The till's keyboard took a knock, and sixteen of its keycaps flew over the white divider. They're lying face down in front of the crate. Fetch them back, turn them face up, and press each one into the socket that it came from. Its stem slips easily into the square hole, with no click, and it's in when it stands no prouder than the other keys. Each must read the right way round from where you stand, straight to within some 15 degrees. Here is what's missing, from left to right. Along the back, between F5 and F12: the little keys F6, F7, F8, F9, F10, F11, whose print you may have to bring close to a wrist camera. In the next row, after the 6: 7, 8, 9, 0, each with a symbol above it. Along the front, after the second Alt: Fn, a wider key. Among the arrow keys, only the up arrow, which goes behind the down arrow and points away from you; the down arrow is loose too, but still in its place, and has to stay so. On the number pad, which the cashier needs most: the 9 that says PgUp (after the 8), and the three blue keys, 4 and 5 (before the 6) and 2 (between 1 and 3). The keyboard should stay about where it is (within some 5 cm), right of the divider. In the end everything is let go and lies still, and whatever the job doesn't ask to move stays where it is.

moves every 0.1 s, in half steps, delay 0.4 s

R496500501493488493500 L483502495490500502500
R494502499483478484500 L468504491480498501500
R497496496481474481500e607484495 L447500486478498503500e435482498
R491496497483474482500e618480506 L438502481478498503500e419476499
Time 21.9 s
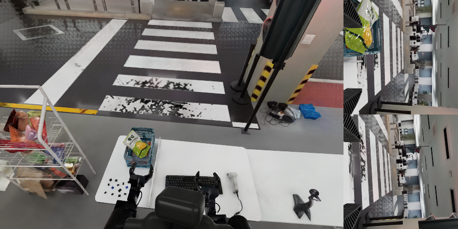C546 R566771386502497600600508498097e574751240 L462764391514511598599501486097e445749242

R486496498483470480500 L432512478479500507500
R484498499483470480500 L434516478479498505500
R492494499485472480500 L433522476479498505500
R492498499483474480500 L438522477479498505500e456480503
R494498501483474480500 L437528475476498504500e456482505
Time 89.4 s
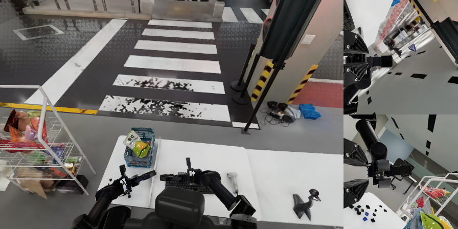C546 R487777370400501494497579561023e597744310 L481774377592480533505421439015e410741284

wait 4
R498500502516500500500 L500502500486500500490
R497498505531500501500 L500504498469500499490
R496496501535500503500 L499502494465500497490
R496500499533500503500 L499502494465500499490
R496498499535500503500 L499504494465502499490
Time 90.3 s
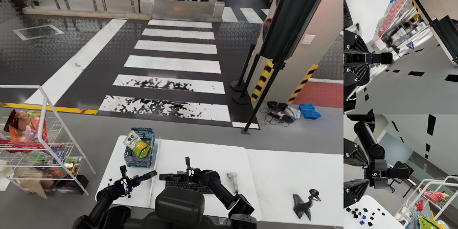C546 R487777371400500493496578563023e595744311 L481773376592479534503420441015e410742283

R496498499535500503500 L497502494465502497490
R494498499533500503500 L499504496465500497490
R494500499533500503500 L499502496465500499490
R494500499535500503500 L499504494465502499490
R496500499535500503500 L497502494465502497490
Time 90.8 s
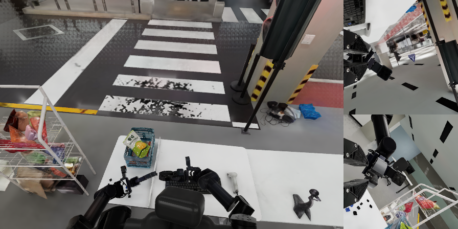C546 R487776372400501494495553584023e595745309 L482774376591489539502405469015e406738282

R496498501533500503500 L495504497465500497490
R494500501533500503500 L495506495465500499490
R490500500519500503500 L497504496480500501490
R486502498
R490502498
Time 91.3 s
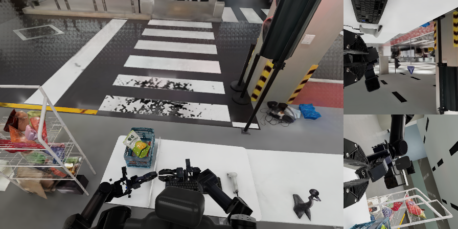C546 R486775373400501494495523597023e594746308 L482775375591499541499400501015e404736283

R491502497
R492502499
R493500497
R496500499
R498500500500500500485
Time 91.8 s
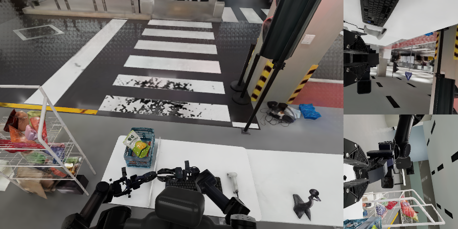C546 R484775373400500494494512599023e591747309 L481776375591504541499401513015e403736283

R498500500500500500485
R498500498500498500489
R498500498500498500494
R498500498500500500494
R498500498500500500494
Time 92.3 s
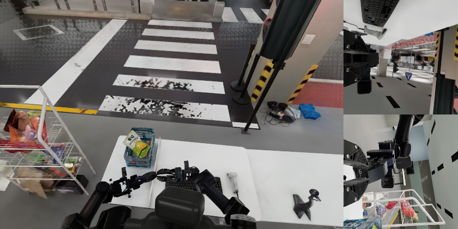C546 R483775373400500494494512599017e590747309 L481776375591504541499401513015e403735283

hold
hold
hold
hold
R500500498 L500500500500500500514
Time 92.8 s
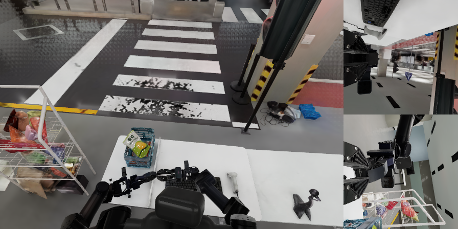C546 R483775373400500494494512599015e591746309 L481776375591505541499401513015e403735283

R502498500 L498500500500500500510
R518500501502500486490 L482500499498498514508
R537504504503500469490 L463502498494496529500
R561506513505500469490 L441508501495496531500
R567510514506500475490 L433518498496496525500
R569522515504500475490 L431524501496496523500
R565526516504500475490 L435530500496496525500
R566530520504500475490 L436536504496496525500
